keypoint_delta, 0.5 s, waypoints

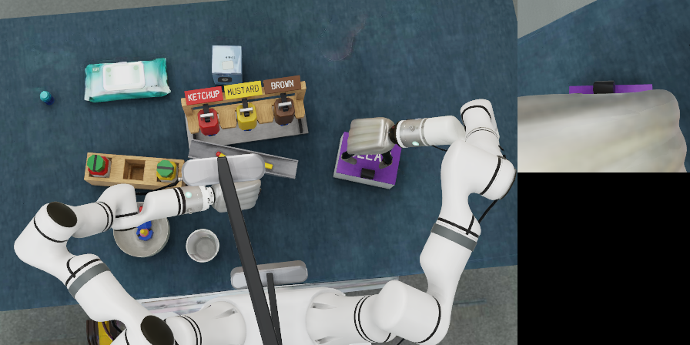R 252 1450 297, 10 84 -54, -95 24 20, 52, tips -20 90 127, -33 137 146, -32 81 87, -42 81 67, -56 83 54. L -43 1461 264, 1 85 52, 98 9 -18, 17, tips -4 97 115, 13 118 143, 18 80 84, 35 78 77, 50 82 63. Camera 1569, 0 98 19, 100 0 0

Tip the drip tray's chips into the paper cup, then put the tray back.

R500500500506499499495502501t500500499i500499500 L439467477499498501535499503t500500500
